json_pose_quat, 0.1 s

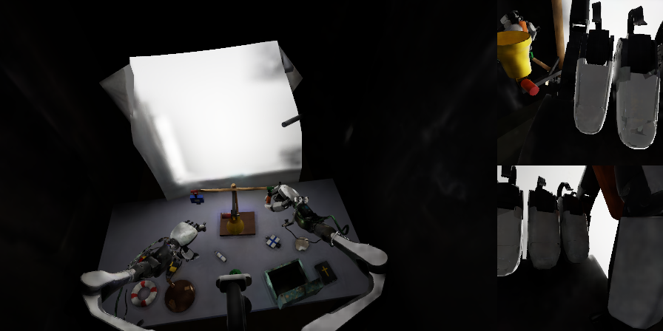R 555 -144 191, 17 98 -4, -98 17 4, 16, tips 44 87 64, 46 45 70, 27 72 3, 40 72 -13, 54 69 -27. L 452 169 84, 2 -64 -77, 92 -29 26, 93, tips 27 -123 69, 20 -4 74, 28 -67 7, 43 -64 -4, 59 -60 -15. Camera -71 -33 1175, 65 -4 -76, -9 -100 -3
{"right": {"position": [0.555, -0.144, 0.191], "rotation": [0.522, -0.455, 0.560, 0.455], "gripper": 0.016, "thumb": [0.044, 0.087, 0.064], "index": [0.046, 0.045, 0.070], "middle": [0.027, 0.072, 0.003], "ring": [0.040, 0.072, -0.013], "little": [0.054, 0.069, -0.027]}, "left": {"position": [0.452, 0.169, 0.084], "rotation": [0.289, 0.781, 0.523, -0.181], "gripper": 0.093, "thumb": [0.027, -0.123, 0.069], "index": [0.020, -0.004, 0.074], "middle": [0.028, -0.067, 0.007], "ring": [0.043, -0.064, -0.004], "little": [0.059, -0.060, -0.015]}}

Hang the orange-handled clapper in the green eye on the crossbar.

{"right": {"position": [0.556, -0.149, 0.182], "rotation": [0.495, -0.487, 0.540, 0.476], "gripper": 0.000}}
